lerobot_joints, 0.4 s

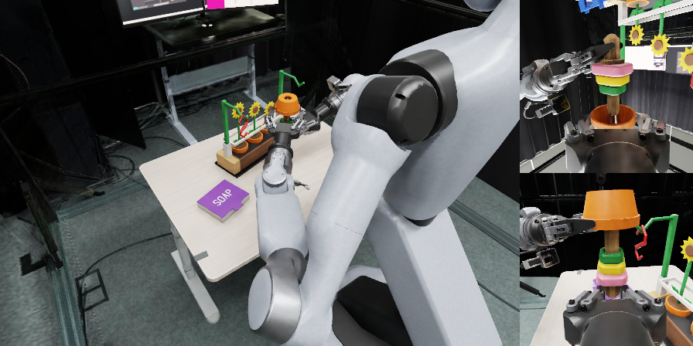R joints -28 48 -27 96 37 -8 -45, 421 67 197, 9 94 -33, 100 -9 1, 22. L joints 82 -48 -13 -116 149 23 -14, 418 66 308, 72 -67 20, 68 73 1, 76. Camera -252 611 825, 62 -41 -67, -56 -83 -1
{"right_j1.pos": -27.6, "right_j2.pos": 47.6, "right_j3.pos": -27.1, "right_j4.pos": 95.7, "right_j5.pos": 37.2, "right_j6.pos": -7.9, "right_j7.pos": -45.4, "right_grip.pos": 24, "left_j1.pos": 82.3, "left_j2.pos": -47.7, "left_j3.pos": -12.9, "left_j4.pos": -115.8, "left_j5.pos": 148.8, "left_j6.pos": 22.7, "left_j7.pos": -13.6, "left_grip.pos": 84}

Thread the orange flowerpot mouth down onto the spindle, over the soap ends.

{"right_j1.pos": -27.6, "right_j2.pos": 47.6, "right_j3.pos": -27.1, "right_j4.pos": 95.7, "right_j5.pos": 37.2, "right_j6.pos": -8.0, "right_j7.pos": -45.4, "right_grip.pos": 0, "left_j1.pos": 81.5, "left_j2.pos": -49.8, "left_j3.pos": -11.0, "left_j4.pos": -110.8, "left_j5.pos": 150.3, "left_j6.pos": 26.2, "left_j7.pos": -15.2, "left_grip.pos": 39}
